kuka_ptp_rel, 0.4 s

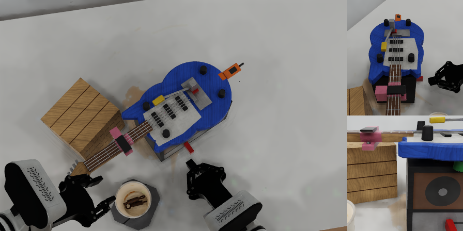R joints 17 112 -18 74 117 74 130, 285 -64 46, 84 34 -42, 37 -93 -1, 0. L joints -28 -49 153 124 -77 -12 19, 249 114 189, 25 -62 -75, -93 -37 0, 36. Camera 109 15 1037, 28 -6 -96, -22 -97 0

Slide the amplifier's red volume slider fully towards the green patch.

R: PTP_REL {A1 0.49, A2 1.85, A3 0.98, A4 -3.15, A5 0.45, A6 -0.95, A7 0.90}
